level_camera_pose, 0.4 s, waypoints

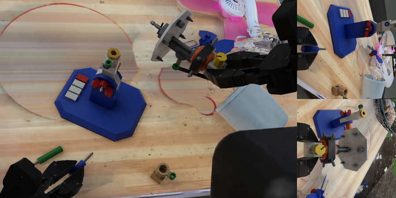R 280 652 485, -54 74 41, 60 0 80, 30. L 20 812 311, 52 51 69, 80 0 -60, 14. Camera 850, 18 84 51, 98 -21 0
R570663371446574541560500580030 L505703328552551569580500440014

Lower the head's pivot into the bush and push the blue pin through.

R554645365444573539557500582018 L506676343536550578591501458000
